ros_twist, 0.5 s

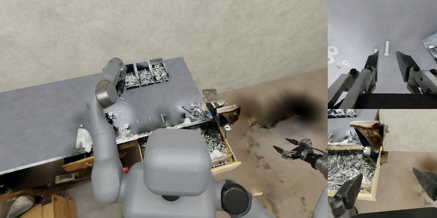R 304 -565 233, 69 41 -59, 51 -86 0, 88. L 668 354 54, 5 8 -100, 94 -35 2, 30. Camera -120 31 1181, 52 1 -85, 6 -100 2

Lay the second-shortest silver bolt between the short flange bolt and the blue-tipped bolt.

right_twist: {linear: {x: 0.000, y: 0.000, z: 0.000}, angular: {x: 0.00, y: 0.00, z: 0.00}}
right_gripper: {position: 0.088}
left_twist: {linear: {x: 0.002, y: 0.004, z: -0.003}, angular: {x: -0.01, y: 0.03, z: -0.08}}
left_gripper: {position: 0.031}
